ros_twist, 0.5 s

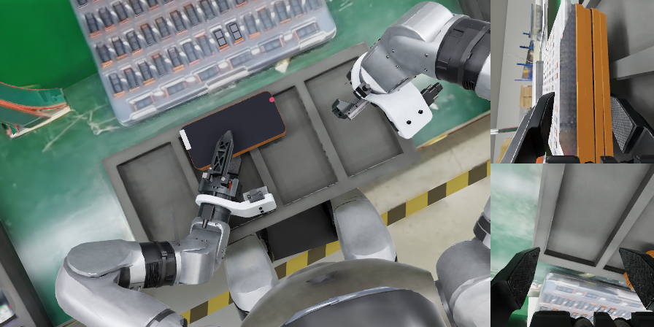R 257 -155 95, 1 0 -100, -40 92 0, 82. L 247 55 55, 82 -50 -29, -35 -1 -94, 50. Camera 174 20 741, 6 4 -100, -32 -95 -6

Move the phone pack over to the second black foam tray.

right_twist: {linear: {x: 0.000, y: 0.000, z: 0.000}, angular: {x: 0.00, y: 0.00, z: 0.00}}
right_gripper: {position: 0.082}
left_twist: {linear: {x: -0.001, y: 0.001, z: -0.001}, angular: {x: 0.00, y: 0.01, z: 0.01}}
left_gripper: {position: 0.000}
